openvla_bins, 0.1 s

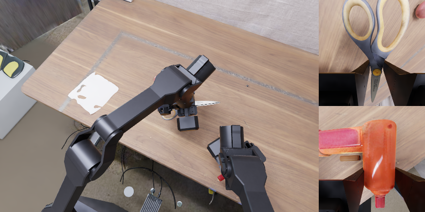R 232 197 675, 33 27 91, 48 78 -40, 45. L 98 -3 727, 25 21 95, -8 -97 24, 20. Camera 771, 0 -44 -90

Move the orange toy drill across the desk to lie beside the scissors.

134 119 132 128 126 124 102 128 128 128 128 128 128 0
